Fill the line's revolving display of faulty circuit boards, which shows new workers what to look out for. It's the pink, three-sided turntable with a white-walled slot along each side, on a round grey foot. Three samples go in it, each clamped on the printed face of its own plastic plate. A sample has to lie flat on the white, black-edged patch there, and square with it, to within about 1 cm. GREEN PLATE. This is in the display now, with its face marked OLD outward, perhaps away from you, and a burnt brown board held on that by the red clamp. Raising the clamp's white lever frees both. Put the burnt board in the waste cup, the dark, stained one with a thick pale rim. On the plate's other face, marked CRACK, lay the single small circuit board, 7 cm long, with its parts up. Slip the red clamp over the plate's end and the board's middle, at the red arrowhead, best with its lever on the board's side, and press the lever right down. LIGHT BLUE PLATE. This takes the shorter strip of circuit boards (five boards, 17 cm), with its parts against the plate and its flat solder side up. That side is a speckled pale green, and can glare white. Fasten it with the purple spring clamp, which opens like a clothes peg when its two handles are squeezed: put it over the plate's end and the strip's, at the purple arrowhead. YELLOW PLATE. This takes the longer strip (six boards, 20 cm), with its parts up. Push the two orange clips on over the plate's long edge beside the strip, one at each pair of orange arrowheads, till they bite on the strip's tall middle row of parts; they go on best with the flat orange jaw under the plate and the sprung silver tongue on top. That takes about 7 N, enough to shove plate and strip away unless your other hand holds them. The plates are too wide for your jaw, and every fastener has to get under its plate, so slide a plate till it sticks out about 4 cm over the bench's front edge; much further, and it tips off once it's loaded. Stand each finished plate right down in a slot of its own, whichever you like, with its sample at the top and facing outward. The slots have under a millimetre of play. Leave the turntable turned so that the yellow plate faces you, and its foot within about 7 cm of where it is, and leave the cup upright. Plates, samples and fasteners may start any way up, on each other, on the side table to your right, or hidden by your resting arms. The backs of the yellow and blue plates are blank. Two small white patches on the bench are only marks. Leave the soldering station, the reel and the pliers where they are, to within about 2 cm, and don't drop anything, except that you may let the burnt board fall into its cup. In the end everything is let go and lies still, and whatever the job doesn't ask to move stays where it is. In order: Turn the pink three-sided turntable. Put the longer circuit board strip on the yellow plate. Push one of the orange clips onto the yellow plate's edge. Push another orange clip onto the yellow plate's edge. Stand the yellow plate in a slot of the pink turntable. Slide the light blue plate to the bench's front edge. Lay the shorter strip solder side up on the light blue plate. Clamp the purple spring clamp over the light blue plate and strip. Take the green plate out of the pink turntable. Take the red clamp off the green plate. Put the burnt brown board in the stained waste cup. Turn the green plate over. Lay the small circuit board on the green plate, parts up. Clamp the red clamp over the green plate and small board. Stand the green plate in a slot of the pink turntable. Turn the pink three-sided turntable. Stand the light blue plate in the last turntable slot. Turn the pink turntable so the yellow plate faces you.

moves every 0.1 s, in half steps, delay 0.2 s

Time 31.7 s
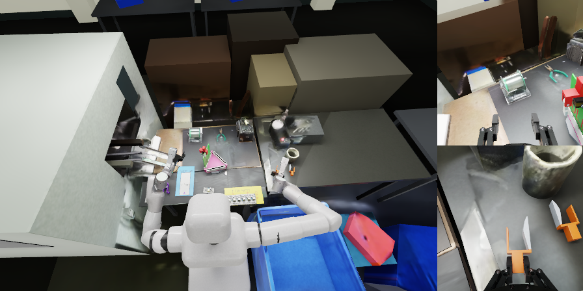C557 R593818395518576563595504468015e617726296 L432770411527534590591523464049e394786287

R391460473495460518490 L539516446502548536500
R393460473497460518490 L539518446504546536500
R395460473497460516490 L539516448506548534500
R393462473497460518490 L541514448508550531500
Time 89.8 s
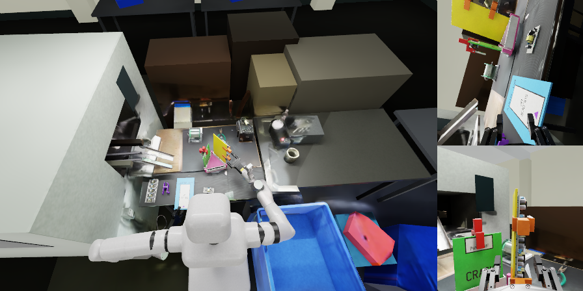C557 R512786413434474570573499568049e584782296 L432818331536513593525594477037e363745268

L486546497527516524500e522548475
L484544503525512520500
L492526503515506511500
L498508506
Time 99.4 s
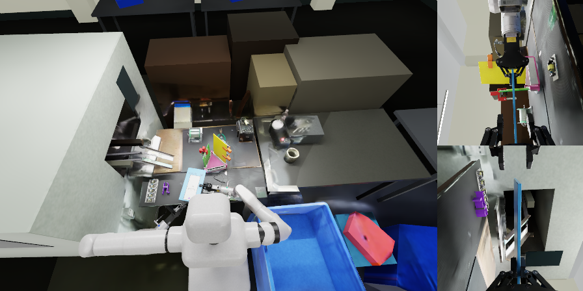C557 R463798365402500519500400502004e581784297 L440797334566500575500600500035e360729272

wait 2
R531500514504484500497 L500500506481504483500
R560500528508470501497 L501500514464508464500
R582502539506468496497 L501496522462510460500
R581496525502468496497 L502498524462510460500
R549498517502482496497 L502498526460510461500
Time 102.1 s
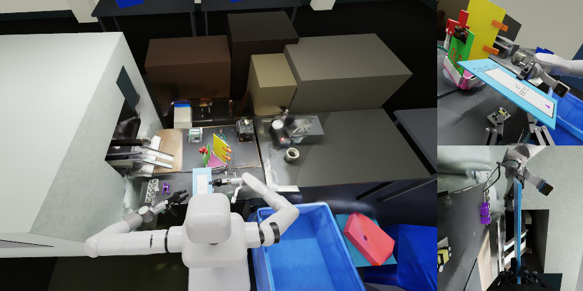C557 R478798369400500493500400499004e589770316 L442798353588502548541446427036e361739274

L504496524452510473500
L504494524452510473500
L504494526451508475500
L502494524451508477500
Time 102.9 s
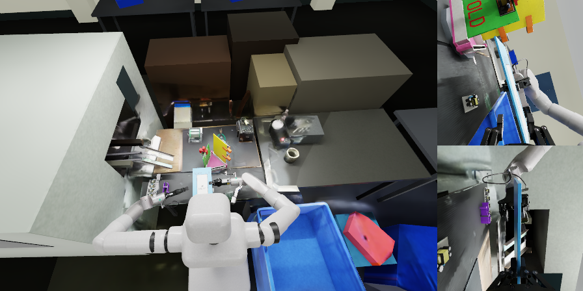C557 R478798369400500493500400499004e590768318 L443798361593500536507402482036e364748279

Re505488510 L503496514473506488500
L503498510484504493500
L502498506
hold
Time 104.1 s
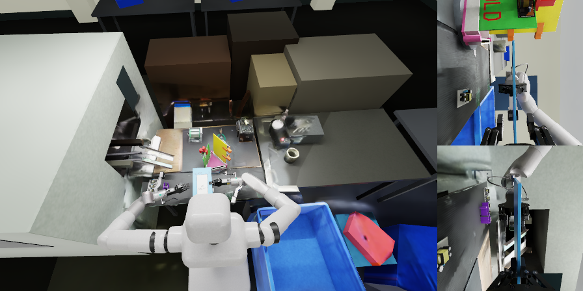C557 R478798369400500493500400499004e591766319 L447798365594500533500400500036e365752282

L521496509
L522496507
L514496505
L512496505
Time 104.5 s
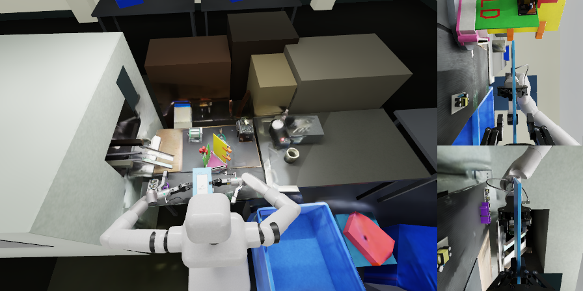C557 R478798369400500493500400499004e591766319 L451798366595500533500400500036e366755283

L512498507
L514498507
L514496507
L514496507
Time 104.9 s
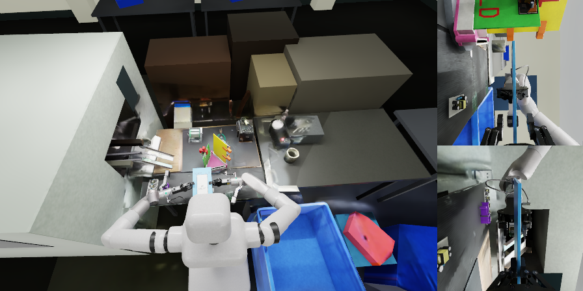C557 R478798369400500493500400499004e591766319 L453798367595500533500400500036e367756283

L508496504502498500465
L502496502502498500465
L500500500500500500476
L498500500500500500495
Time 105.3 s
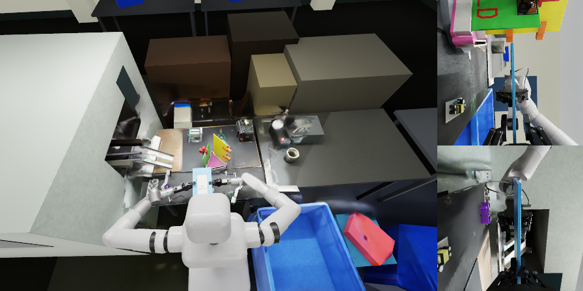C557 R478798369400500493500400499004e591766319 L455797368594499533500400499005e367757284

hold
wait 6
R500502500500500500533
R500502500500500500533
R500500500500500500527
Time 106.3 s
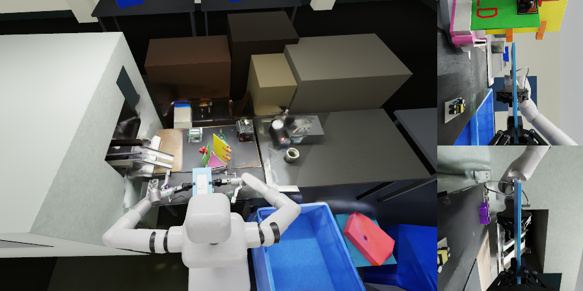C557 R478798369400500493500400499009e591766319 L455797368594500533500400499004e367757284

R500500498500500502508
R500498498
R498500500
hold
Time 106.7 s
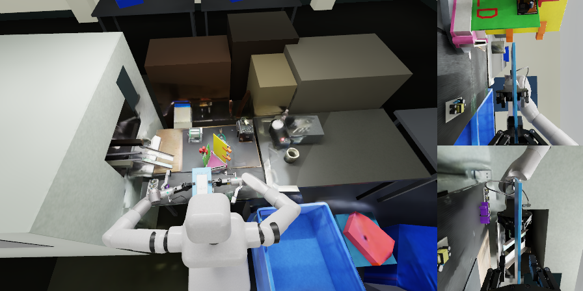C557 R478798369400500493500400499035e591766319 L455797368594500533500400499004e367757284

R524500502
R550500503
R568504506
R568502508
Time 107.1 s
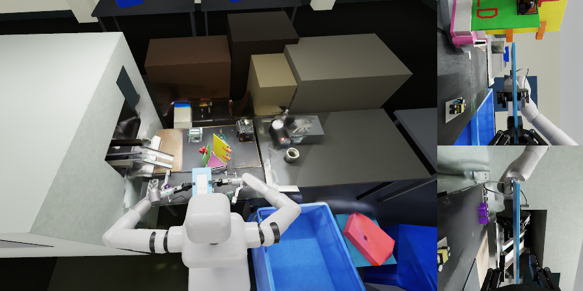C557 R482798369400499492501400499035e592765318 L455797368594500533500400499004e367757284

R542502507
R516502505
hold
hold
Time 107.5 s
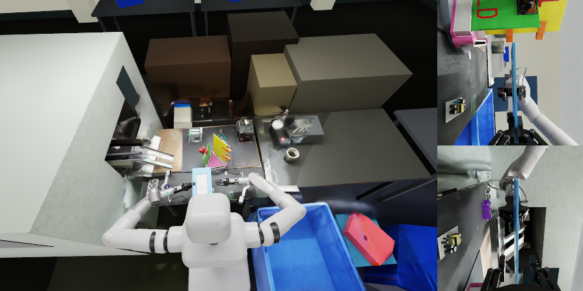C557 R490798370400500493501400499035e596763316 L455797368594499533500400499004e367757284

R508500495480506497500
R513500489460514496500
R515502477454514495500
R516506473452514497500
R516506475450516499500
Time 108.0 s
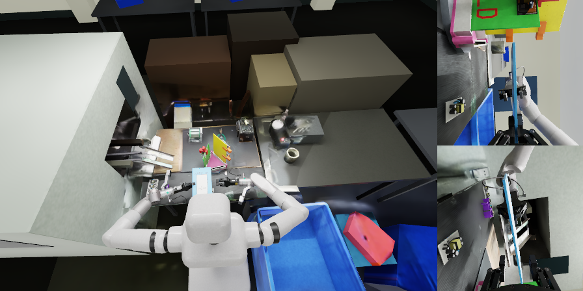C557 R492797369400501501500402522035e600760313 L455797368594499533500400499004e367757284

R518508475448516499500
R518506473448516501500
R518506473446518503500
R518506471444518504500
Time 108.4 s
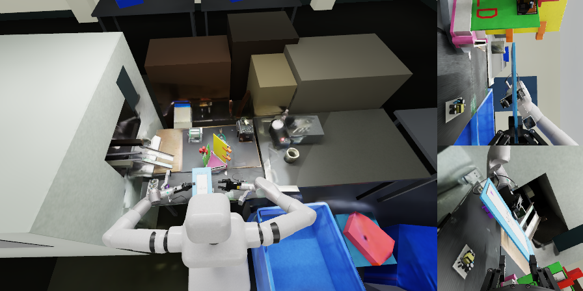C557 R495797366401502513505417555035e606755308 L455797368594499533500400499004e367757284

R518506471445518507500
R516506473445520509500
R516506471445520511500
R516506469447520515500
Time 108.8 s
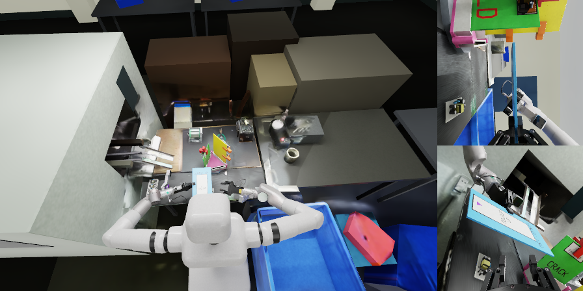C557 R499797362404505527520445581035e610749303 L455797368594499533500400499004e367757284

R518506471447520517500
R516506471447520519500
R516506471449520519500
R516506471449518521500
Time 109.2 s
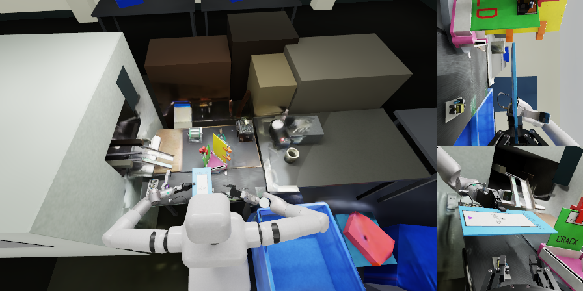C557 R502797358408505540538482591035e613744298 L455797368594499533500400499004e367757284

R516506471448520525500
R516504473452520527500
R514504471452520527500
R514504473452520529500
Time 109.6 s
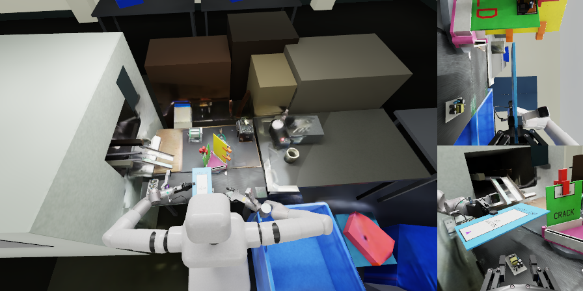C557 R506797355414505551551522583035e615741295 L455797368594499533500400499004e367757284

R514502471454520533500
R514502471456520535500
R514504471458518535500
R514504473458518537500
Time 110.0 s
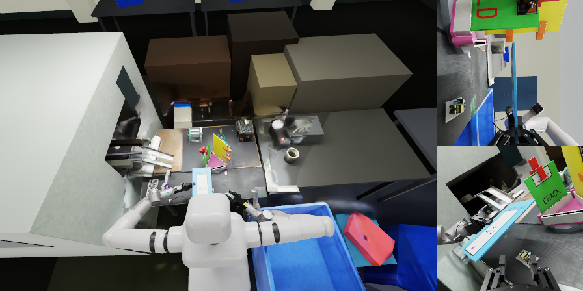C557 R510797351422504562553558562035e615740293 L455797368594499533500400499004e367757284

R514504473460520538500
R512502473461520540500 L532500496498484500497
R512502471461518544500 L566502494498470502497
R510502473465516542500 L585504479496468502497
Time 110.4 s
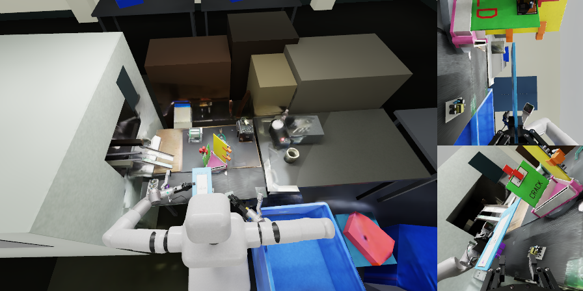C557 R514797347431503572540585534035e615742290 L457797369592499539500400499004e368757283

R509502477469516540500 L583500479498468500497
R507500480476514535500e496516476 L588498477498468498497
R505500482480510529500e498514476 L589500480498466498497
R507502482480510527500 L587498479498468494497
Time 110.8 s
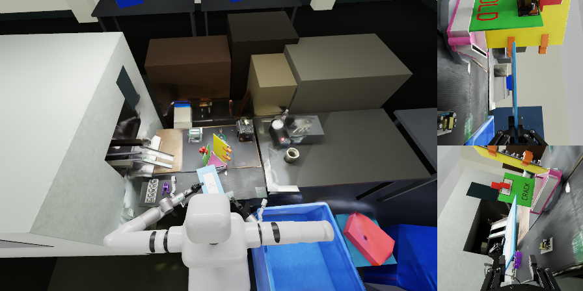C557 R517797344439501579517598512035e615744288 L472798368579501561502400499004e370763278

R507502484480510527500 L585496481500470494497
R501500490489506517500 L553498487498484496497
R496500496498502506500 L523498489498496496497
L500502498
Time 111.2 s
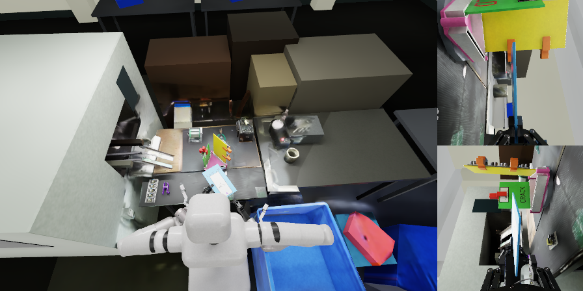C557 R518798341444500583501600500035e614746285 L487797365566500575500400500004e378774275

hold
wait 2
R489498515
R478498529500498500500
R480494529
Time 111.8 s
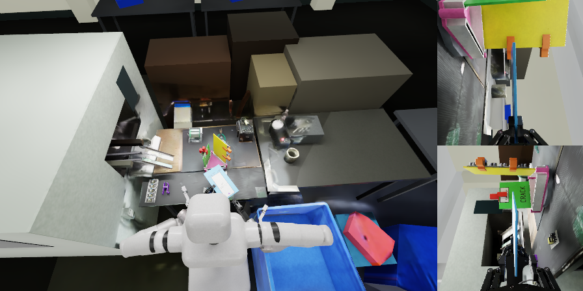C557 R517798342444501583501600500035e614747285 L487798365565500576500400500004e380776274

R482494525
R485496521
R485496519
R491496513e497508490
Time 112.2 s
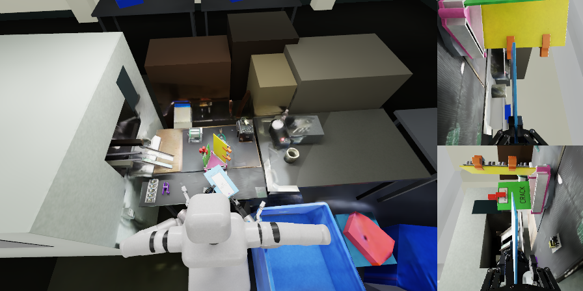C557 R514798347444501583501600500035e613749285 L487798365565500576500400499004e380776274

R491498511e497508488
R494502508
R492502507
R491500511
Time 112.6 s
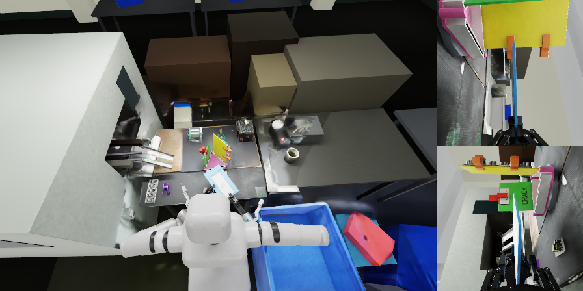C557 R512798349444500583501600500035e612751285 L487798365565500576500400499004e380776274

R489498513
R493496510
R496498504500500502465
R498498500500500502465
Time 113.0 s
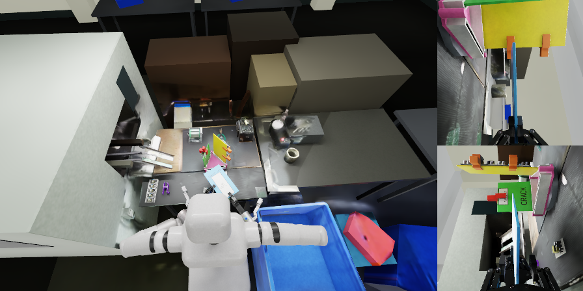C557 R511798351444500583501600500035e612753285 L487798365565500576500400499004e380776274

R500500500500500500476
R500500500500500500495
hold
hold
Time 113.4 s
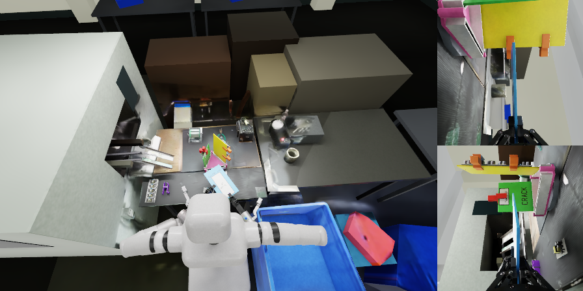C557 R511798351444500583500600500004e611753285 L487797365565499576500400499004e380776274

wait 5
L500500502500500500533
L500500502500500500533
L500500500500500500527
L500498500500500500508
hold
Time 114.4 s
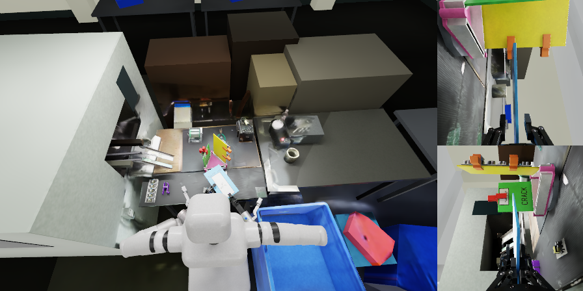C557 R511798351444500583500600500004e611753285 L487798365565500576500400500034e379775274

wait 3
L485500481
L468500462
L459504451
L457506451
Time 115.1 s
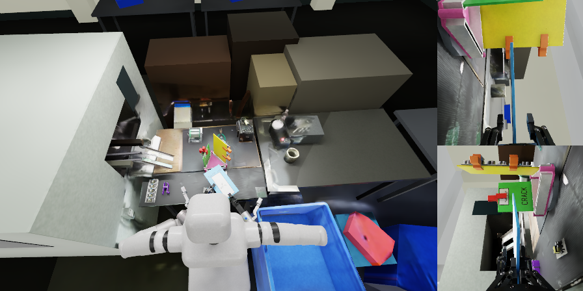C557 R511798351444500583500600500004e611753285 L484797361565499576500400499035e377773273

L474506470
L491506487
hold
hold
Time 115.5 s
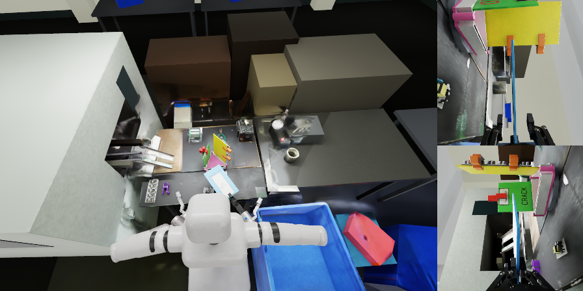C557 R511798351444500583500600500004e611754284 L479798355565500576500400500035e373767269

hold
R529528492498514500497
R555556483498528500497
R568580476496536500497
R566578478498540500497
R567578482498544500497e450556409
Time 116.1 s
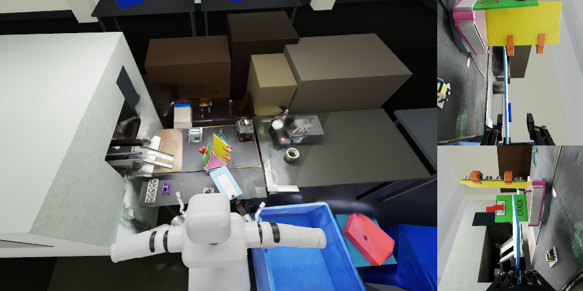C557 R520805350458499591500600501004e608758279 L479798355565500576500400500035e373767269

R569578484496546500497e440552396
R565572480496540500497
R553560479496532500497
R529532490498516500497e469514456
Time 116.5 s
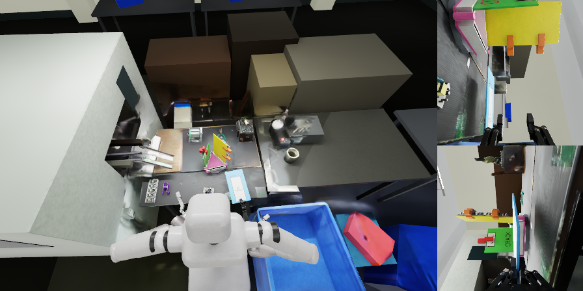C557 R534819347486499599500600501004e600767266 L479798355565500576500400500035e373767269

R508512495e484504471
R504504496
R502504498
hold
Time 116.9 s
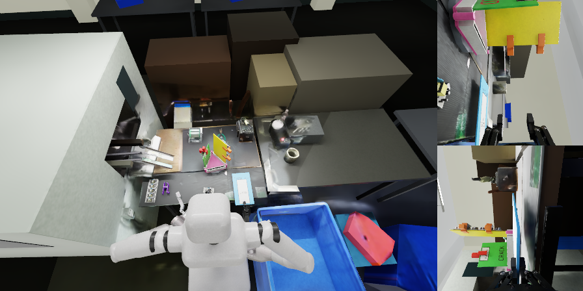C557 R537823346493500600501600500004e595770259 L479798355565500576500400500035e373767269

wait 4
R498510500
R496516500
R496516502e476510474
R494514502e472508468
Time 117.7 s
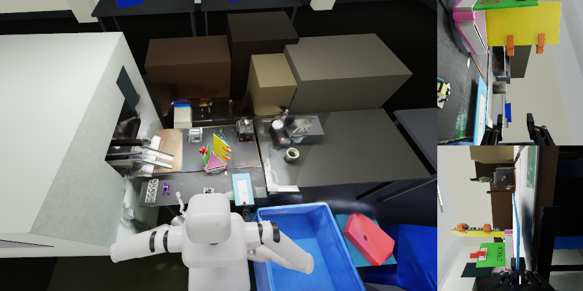C557 R537825346493501600501600499004e594770258 L479798355565500576500400500035e373767269

R502518498
R500516498
R500512500e477506479
R500510502e476506474
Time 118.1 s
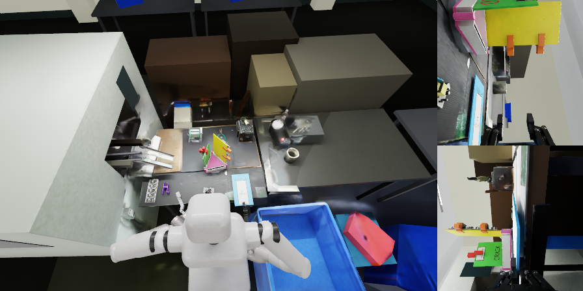C557 R536828346493501600501600499004e590772254 L479798355565500576500400500035e373767269

R504510498498504500527
R502504498498502500527
R500500500500500500522
R500500500500500500505
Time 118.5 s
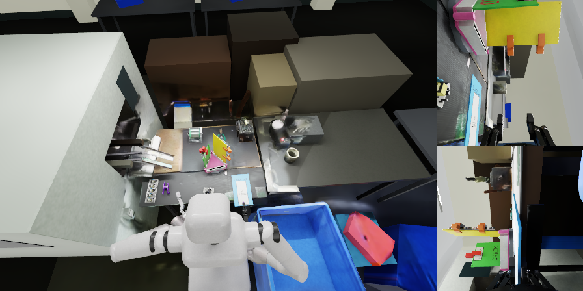C557 R536829346493500600501600500016e587772252 L479798355565500576500400500035e373767269

hold
hold
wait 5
R503500460 L488524535497504522535
R505500420 L473548572491508544535
